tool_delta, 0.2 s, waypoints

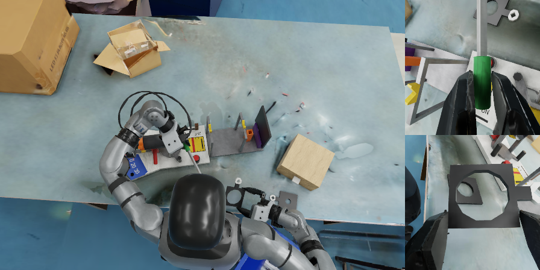R 152 892 137, -80 41 44, 23 -47 85, 65. L -42 810 299, 51 80 -30, -83 38 -41, 16. Camera 983, 2 92 38, 100 -2 0

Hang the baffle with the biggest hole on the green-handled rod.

R527491499504524469459 L500500500500500500484
